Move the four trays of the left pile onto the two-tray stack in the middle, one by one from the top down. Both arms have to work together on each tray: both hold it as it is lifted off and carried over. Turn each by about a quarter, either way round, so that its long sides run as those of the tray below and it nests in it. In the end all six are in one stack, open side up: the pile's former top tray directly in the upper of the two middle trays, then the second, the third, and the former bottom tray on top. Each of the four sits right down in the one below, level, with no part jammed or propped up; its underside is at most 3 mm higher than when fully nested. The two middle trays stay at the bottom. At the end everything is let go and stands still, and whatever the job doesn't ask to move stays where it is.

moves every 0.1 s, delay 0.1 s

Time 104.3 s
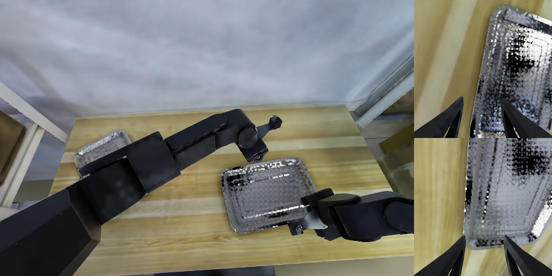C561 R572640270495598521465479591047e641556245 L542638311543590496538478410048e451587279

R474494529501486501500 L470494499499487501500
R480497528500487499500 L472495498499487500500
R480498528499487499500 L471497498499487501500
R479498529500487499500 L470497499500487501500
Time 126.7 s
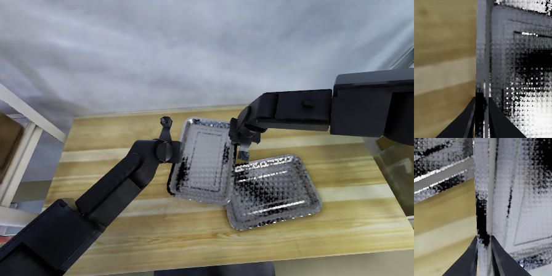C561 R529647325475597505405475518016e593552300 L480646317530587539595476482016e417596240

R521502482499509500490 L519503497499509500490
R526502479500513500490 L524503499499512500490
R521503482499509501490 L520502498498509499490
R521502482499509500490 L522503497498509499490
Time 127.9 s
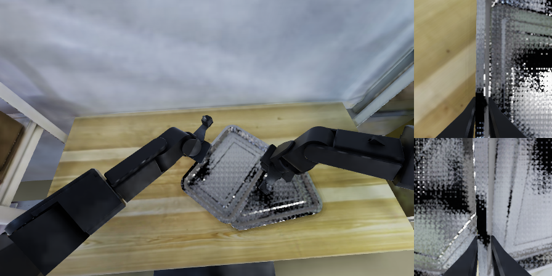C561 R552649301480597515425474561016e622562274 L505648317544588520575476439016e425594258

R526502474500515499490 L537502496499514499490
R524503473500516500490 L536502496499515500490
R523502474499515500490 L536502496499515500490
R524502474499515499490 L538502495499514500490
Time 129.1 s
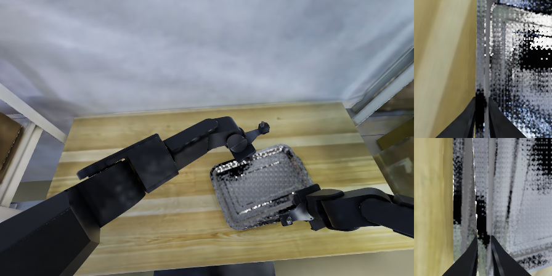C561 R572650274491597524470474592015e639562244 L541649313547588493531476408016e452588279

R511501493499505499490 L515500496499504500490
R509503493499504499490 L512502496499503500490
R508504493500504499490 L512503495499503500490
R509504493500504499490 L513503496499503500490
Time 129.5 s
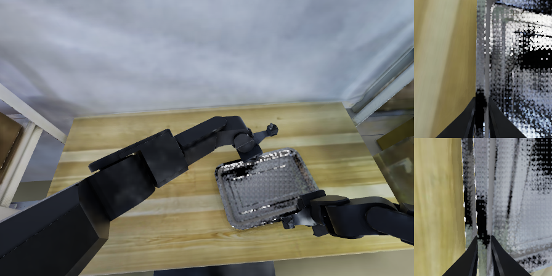C561 R574650271492597524476475594015e640561241 L546650312546588489524475406016e457586282

R509503496500504499490 L512501496499503499490
R508505498 L509503498
R507507499 L507505499
R507509499 L505507498
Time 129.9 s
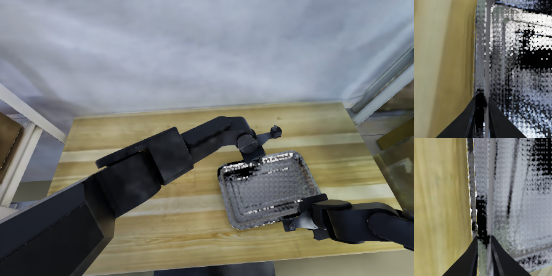C561 R575651269493597524479475595015e640561240 L548651311546588487521474406016e461585283

R506508500 L504505498
R506506500 L503503499
R505505500 L503502499
R504504500 L503501499
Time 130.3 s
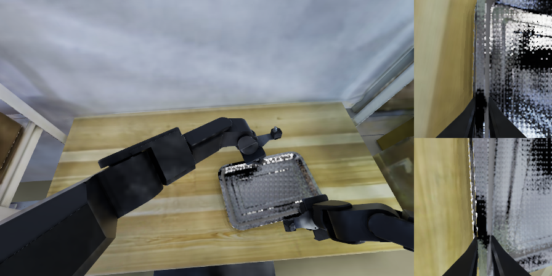C561 R575652269493597524480475595015e640561240 L549652311547587486521474406016e462585283

R504504500 L502501499
R503504500 L502501499
R503503500 L502500499
R502502500
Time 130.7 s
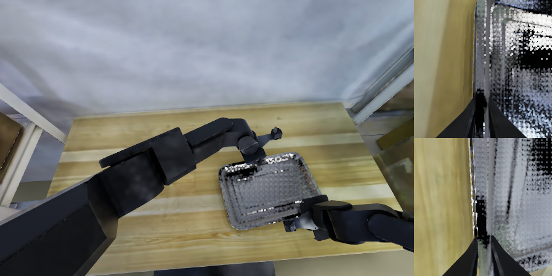C561 R576653269493597524480475595015e640561239 L549653311547587486521474406016e462585283

R501502500 L502499499
R501502500
L501499499
L501498499
hold
L502500500500501499490
R502501500500501499490 L503501500
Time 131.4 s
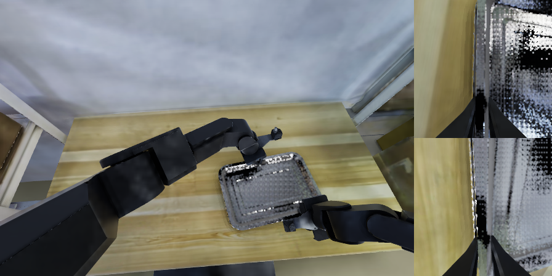C561 R576653269493597524480475595015e640562239 L549653311547587486521474406016e463585283

R502502500 L503501501
R501503500 L501502501501501500490
hold
hold
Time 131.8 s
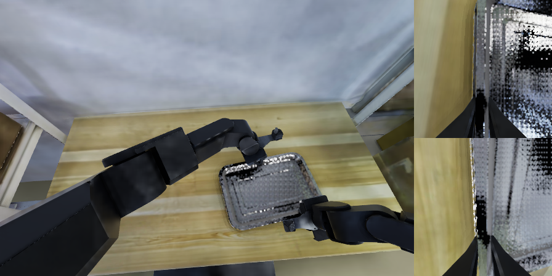C561 R576654269494597524480475595015e640562239 L550654311547587486520474405016e464585283

R500499500500501500534 L500498500501501500534
R500497500500501499534 L500496500501501500534
R500496499500500499528 L499496501500500500527
R498496495498499501508 L496496503500499501508
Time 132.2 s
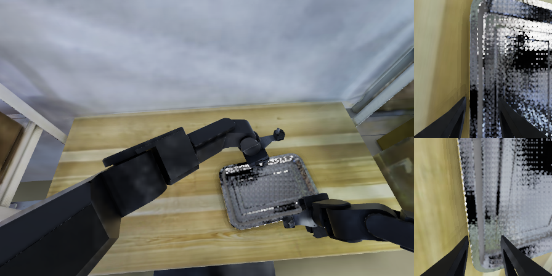C561 R577654271496596527482473595043e640562239 L551653310547587486519475405044e464585283

R496486495 L497487503
R497477496 L498478502
R496463498 L499465503e484495505
R498453500 L495460505e481494506
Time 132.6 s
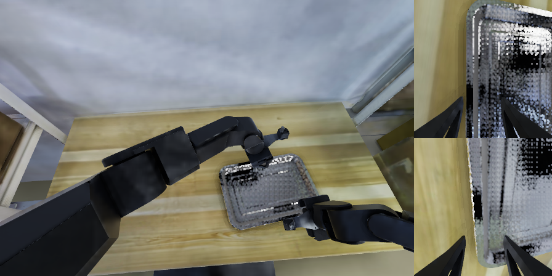C561 R577651268496597523483476596047e641561239 L552648309546588485519474405048e463584283

R487455502503498502500 L492464507
R475462500503498502500 L496470503
R474476496500498504500 L495484502499500499500
R477485500501497505500 L494492505
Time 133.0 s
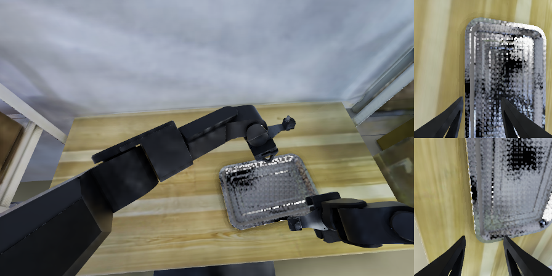C561 R575638268499597524483476596047e643556239 L552636310546588486518475405048e459583285

R482490501501498504500 L492498506
R482491499501498503500 L492498505
R483490499501498503500 L492498505
R483491498500498504500 L492498505
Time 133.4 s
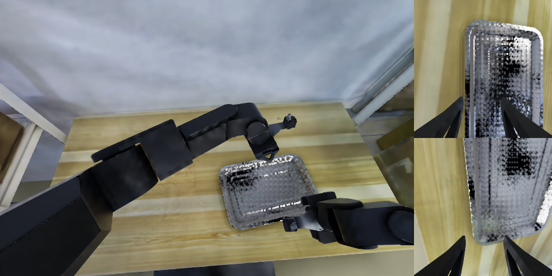C561 R571637268499597525482475595047e642558240 L552635310546588485518475405048e459583285

R488492499500498503500 L493498505
R490492500500498503500 L493498505
R490492500500498503500 L493498505
R491492500501498503500 L493498505
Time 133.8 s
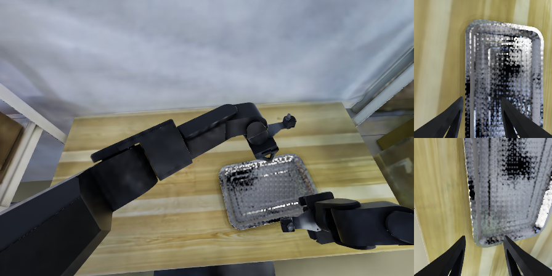C561 R570637267498597524483476595047e641559240 L551635310546588485518475405048e458583285

R491493500501498503500 L494499504
R494494500 L498498501
R496497501
R498498500
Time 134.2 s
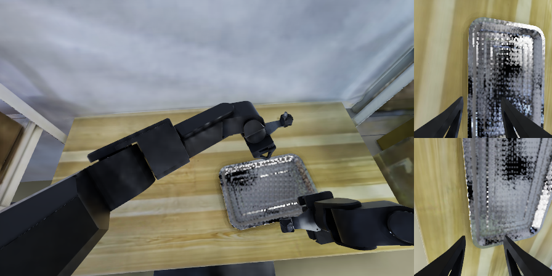C561 R568635267496597525482475595047e641559240 L550635311546588486519474405048e457583285

hold
hold
hold
hold
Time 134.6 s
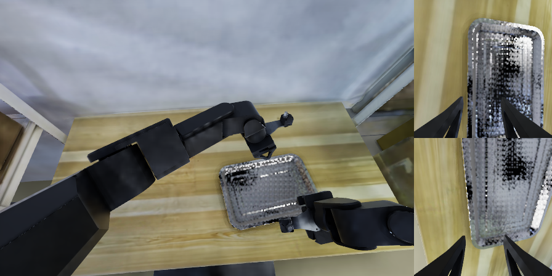C561 R568635267495597525482474595047e641559240 L550634311546587486519474405048e457583285

hold
hold
hold
hold
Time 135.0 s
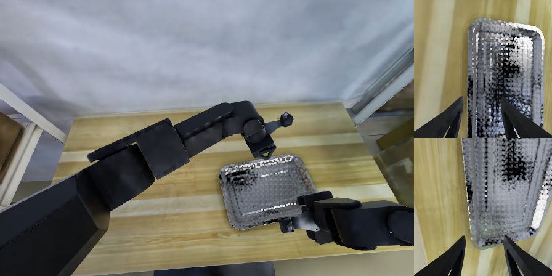C561 R568635267495597525482474595047e641559240 L550634311546588486519474405048e457583285

hold
hold
hold
hold
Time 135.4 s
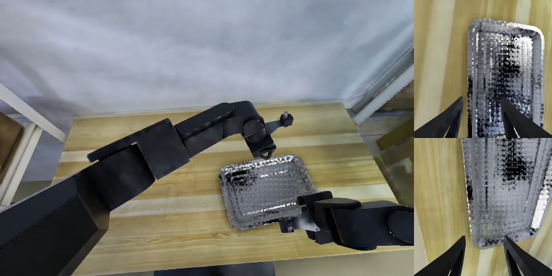C561 R568635267495597525482474595047e641559240 L550634311546588486519474405048e457583285

hold
hold
hold
hold
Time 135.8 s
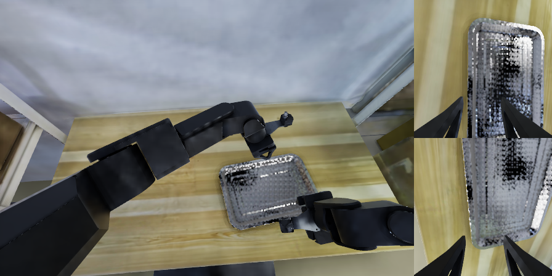C561 R568635267495597525482474595047e641559240 L550634311546588486519474405048e457583285

done
